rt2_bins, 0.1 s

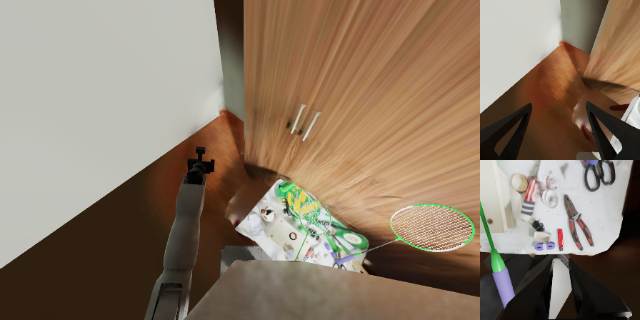R -27 -325 136, 19 -15 -97, -64 -77 0, 27. L 585 291 470, 76 9 -64, -1 -99 -15, 89. Base. Camera 163 62 1208, 50 3 -86, 1 -100 -3

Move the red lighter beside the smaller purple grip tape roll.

1 128 128 128 128 128 128 179 128 128 128 128 128 128 3 128 128 128
